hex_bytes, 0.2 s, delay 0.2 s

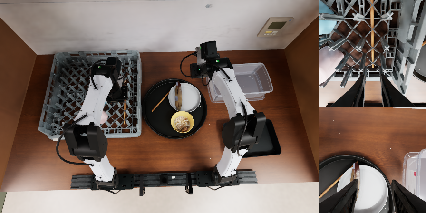R 187 732 471, -10 87 48, 99 4 13, 50. L -191 761 322, 0 100 -1, 100 0 4, 23. Camera 919, 0 93 36, 100 0 0

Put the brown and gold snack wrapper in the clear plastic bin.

75D6FC9457CB78A83A734800800800800800800C0D
